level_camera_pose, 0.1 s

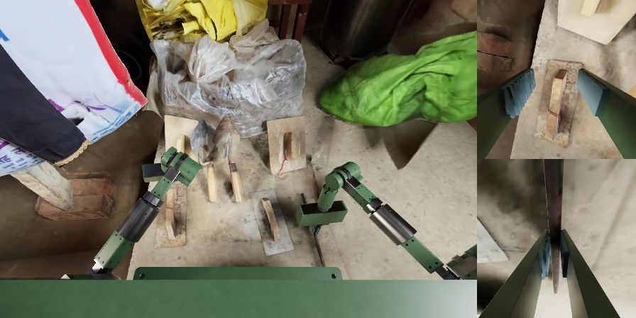R 284 852 282, 2 98 -18, 99 0 10, 12. L -263 737 441, -29 91 30, 94 21 28, 55. Base. Camera 875, 0 81 58, 100 0 0
R571713320502598482599500510012 L434684360471591530594521528055 B500500500

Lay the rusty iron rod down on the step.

R571714321502598482599500510025 L434684360471591530594521527054
